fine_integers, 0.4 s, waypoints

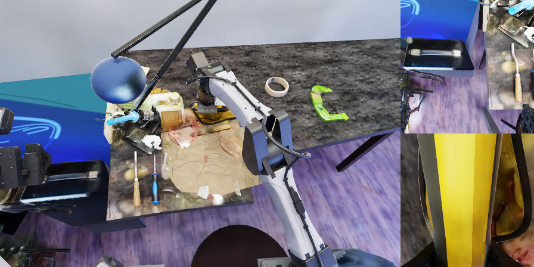R 537 -18 52, 35 -2 -94, -94 4 -35, 33. L 209 364 313, 58 6 -82, 5 -100 -4, 94. Camera -1 32 709, 54 -3 -84, -5 -100 0
53708,-1814,5206,-19837,20800,-3697,3267,20852,36448,31282,-29409,-526,-9341,9400

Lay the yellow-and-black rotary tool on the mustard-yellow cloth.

55563,-362,4273,-18862,20448,-4193,0,20852,36439,31256,-29413,-524,-9326,9400
